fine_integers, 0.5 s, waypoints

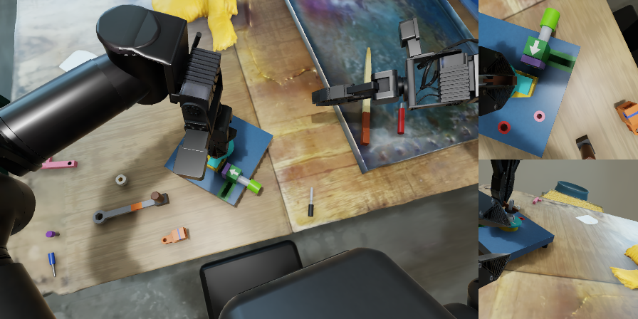R 442 -225 171, 31 82 -48, 18 -55 -82, 35. L 393 39 130, -5 1 -100, 42 91 -1, 11. Camera 170 38 709, 31 -8 -95, -25 -97 0
44225,-22494,17073,-21035,-59,-4506,3461,39253,3893,12996,-6596,-30213,50,1148

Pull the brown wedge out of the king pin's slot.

44216,-22494,17058,-21049,-58,-4500,3526,39091,3033,12998,-2638,-30803,135,0
